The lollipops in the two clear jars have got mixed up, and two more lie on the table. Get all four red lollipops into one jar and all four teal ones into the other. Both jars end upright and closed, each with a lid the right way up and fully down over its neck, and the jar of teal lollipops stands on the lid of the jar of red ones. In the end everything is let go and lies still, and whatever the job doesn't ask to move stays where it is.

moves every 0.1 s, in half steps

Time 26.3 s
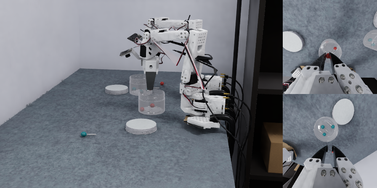C516 R508569596490599510443486581017 L509574536496600505500495600012

R513498518499536506500 L499488508507504507500
R515502516499536504500 L499488508505504505500
R517508515496536503500 L500490510505504505500
R515508518496536503505 L499492506505502503500
R513506518499536504505 L499494504
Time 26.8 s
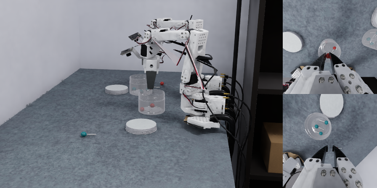C516 R512570601490599511474487596020 L510573536495600506502494600012

R515508518499536504505 L498496502
R515512516496536503500
R515516516496538503500
R515518518498538502500
R517520517498536502500
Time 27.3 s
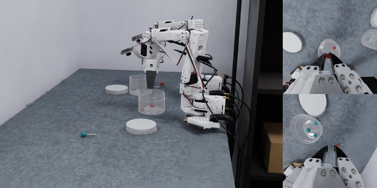C516 R515574605490599512508489599023 L510573536495600507502493600012

R517520515498536502500
R515520516498536502500
R515520516498536502500
R517520515498536502500
R517520515496536503500
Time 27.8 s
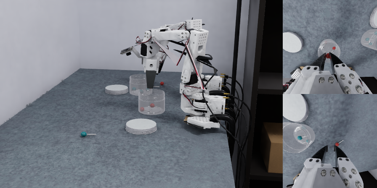C516 R519578609490599513537491593023 L509573537495600507502493600012

R515518516498534502505
R513516514498528502505
R510512510498522502500
R507506507500512502500
R506504509502512502500
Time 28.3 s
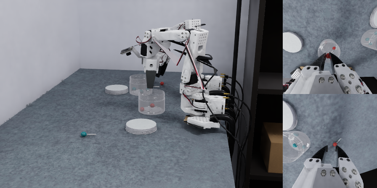C516 R522582612490599514557494582027 L509573537494600507502493600012

R506506511501518504500
R506506513501518504500
R506504511500514502500
R506504509500512502500
R503502508502506502500
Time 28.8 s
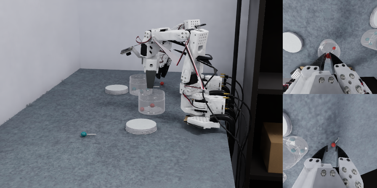C516 R523584614491599514567496574027 L509573537494600507502493600012

R501498506
R501498504
R503498504
hold
hold
hold
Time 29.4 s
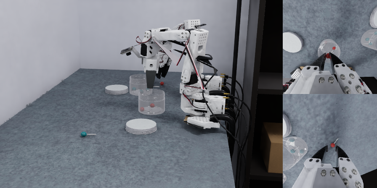C516 R523584614490598514567496574027 L509573537494600507502493600012

hold
R504514501498500498500 L496516499500498498500
R508526501 L490530500498496498500
R508530501 L493546497497494496500
R506530497 L501560492495494493500
R504528497 L505554491495494493500
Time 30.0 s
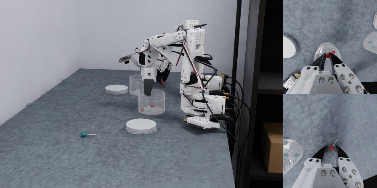C516 R524589615490598516569495573027 L508579538493599509501491600012

R503526495 L505544491495496495500
R503516495498502498495 L503526493497498496514
R503508495498500498495 L503512493497496496509
R503506493496500499489 L503506493497496496505
R501508492495500497489 L503506493
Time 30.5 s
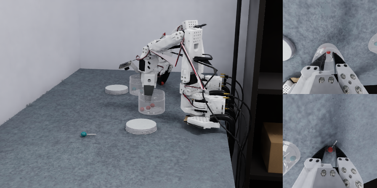C516 R524591616490598517569495572019 L508584538493599508501492600021

R502508489495498497489 L503506493
R502506489495498497491 L503506493
R503506491495500497493 L501504496
R501506494496500499494 L502504498
R501506494498500498495
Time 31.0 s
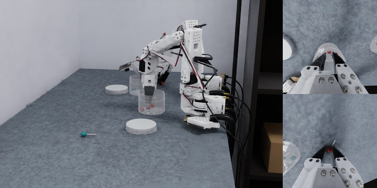C516 R525591616490598517569495572012 L508585537495600507500493600021

R501504496498500498495
R502482498498500498505 L498476500502500502500
R500460502502500500500 L496450501
R493438481502502502500 L496432503505502503500
R482422465505506505500 L495426505505504507500
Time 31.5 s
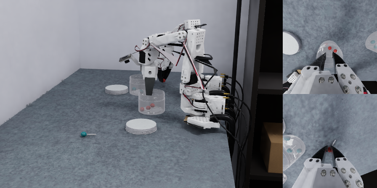C516 R526585611493599510571498571012 L509576536496600506499494600021

R479424459505506507500 L492448479506510509513
R483430462505504507500 L487468458506516513513
R486436464505502507500 L491480449502518512509
R483442458506502509500 L492490441498518514520
R481448448506500509500 L486496433497518517519
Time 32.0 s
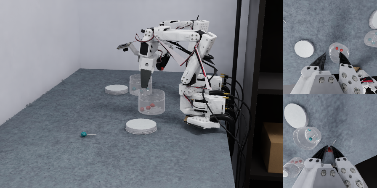C516 R523572598492599508574500568012 L505569524485598510513492599045

R483452446506498509500 L485498436495516519512
R483466446504496510500 L485508438493514519520
R482478440503492508500 L487518435489512520518
R483482436501490508500 L487522435487510518512
R488484464504492510500 L492512463492506510500
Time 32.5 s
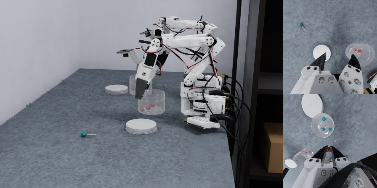C516 R520568583491599505571503570012 L501572509471596506524501597069

R487492462504488510500 L494520466491508508516
R483496446502484510500 L490534453486512511516
R479496437502480510500 L492542444481510509510
R483494462502488512500 L496526466489508504500
R485496458499486508500 L498522476490508502510
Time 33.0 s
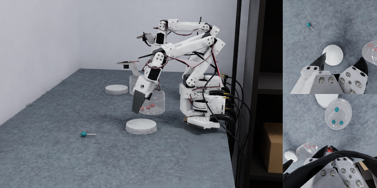C516 R519569570491600503562504578012 L499580498463593497530514594086

R482498440499482508500 L491524469487510506510
R480502430499478506500 L492528465486510502507
R480500430497480507500 L496520474490508502505
R478498429495484509500 L499512484492506501500
R476494433496486511500 L500510488494506501500
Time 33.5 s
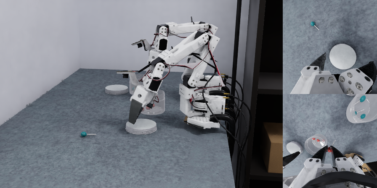C516 R516571554492600500551504586012 L497584491460591491534523591097

R480492457495490509500 L501508492
R481492463495494509500 L502504498
R483494458495498509500
R483492460495496509500
R484492468495498509500
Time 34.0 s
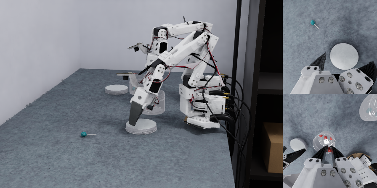C516 R514572544493600499547504588012 L497585490460591490534524591097

R485490472493498509500
R486490478493498509500
R486490480493500509500
R488490478495500509500
R488490476493498509500
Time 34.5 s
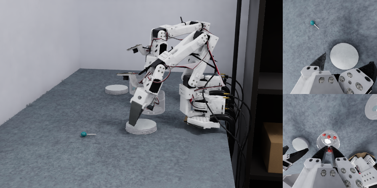C516 R513573541493600498547505588012 L497585490460591490535525590097

R490492475493498509500
R489490482493498509500
R489488486493498509500
R490488490493500509500
R490488490495500509500
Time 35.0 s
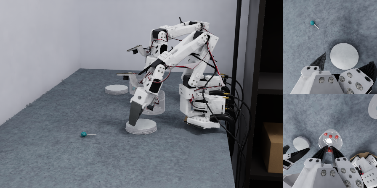C516 R513573539493600498546505589012 L497585490460591490535525590097

R488488490495498509500
R490488492495498509500
R495492495497500505500
R495494495
R497496496
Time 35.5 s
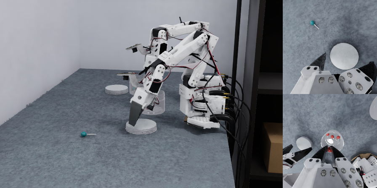C516 R512572538490599496546508589012 L497585490460591490535525590097

hold
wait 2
R504510501 L501508504500502500500
R511520504500498500500 L504516510500506500500
R513534504502494498500 L505520507
R511540502504492497500 L503520506
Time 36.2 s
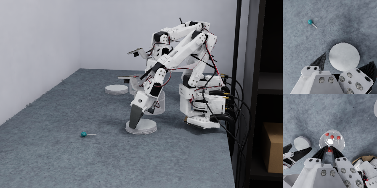C516 R513577538489599495544509589012 L497588491459591490536526590097

R509546503503494495500 L505518503
R505548503503496493500 L503516504
R505540505503498493500 L503516504
R505532505 L503516504
R505520503502498498514 L503510504500500500495
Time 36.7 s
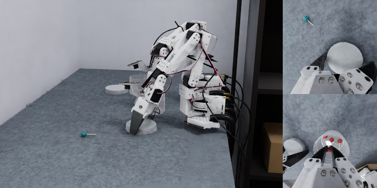C516 R513585538490599496543508590013 L498592491459591490536526590097

R505510503503498495508 L501504504500502500495
R505504503502498498505 L501502504500502498489
R505504503 L503502504502502498489
L503502504502500498489
R503502504 L503502504502502498489
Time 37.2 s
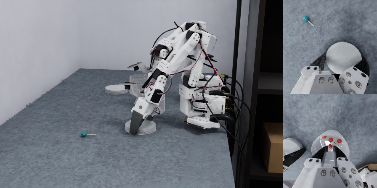C516 R513586538491600497543507590020 L498592491459590490536526590087

L500502502500500498495
L500502502500500500495
R498478498 L502502502500500498495
R497454496498500502500 L500502502500500498505
R493438497495502507500 L498480502500502500500
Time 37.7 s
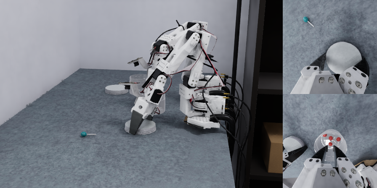C516 R514581538492600497543506590020 L498592492460591491537525589087

R492434501495504507500 L496460503
R489442520495514507507 L497442521501512504500
R484450535495524509507 L497432541501524508500
R482468548495530509514 L500436549501528506500
R483484552497530509511 L502440546501528506500
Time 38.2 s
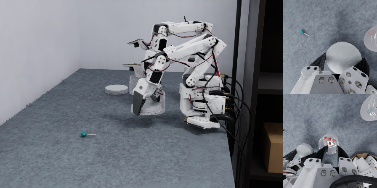C516 R511570545485599495555512583032 L501580501463593500556522580087

R490492538499522504507 L497458529501518506500
R487496541499524506512 L498464533501520506500
R481498552498530511511 L504462546501530504500
R478504563498536511517 L507468552501534504500
R480512562499536508512 L507478552500534502500
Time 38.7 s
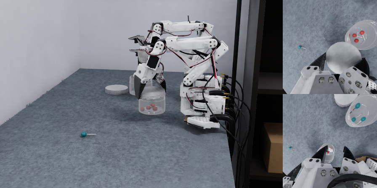C516 R507570557477597499572518567052 L503573513466593510576521561087

R479512565499536508519 L505488554500534502500
R479512569501534508514 L504496556503534504500
R478512571502532510521 L502498548503526504500
R477508565502528512515 L498496537503520504500
R483504552502522510509 L497494527503514506500
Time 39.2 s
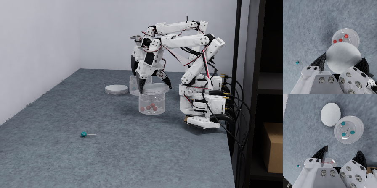C516 R501572573469595507585524546080 L506574525473595518590519538087

R485502543503516508514 L495494519503508506500
R486504539503514506512 L494492513503504506500
R490504534501512504508 L493492509503502506500
R493502528501510504500 L493492507503500506500
R494502523501508504500 L493492507503500506500
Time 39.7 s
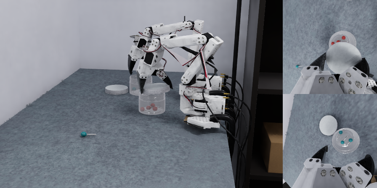C516 R499573580466593511588527539092 L506575527474595519592519533087

R495502519500508502500 L493492507505500505500
R495500519500506502506 L491490506505498505500
R497500519501506504506 L492492503505498505500
R497502521501508504500 L492492503505498505500
R497502519500508502500 L492492503505498505500
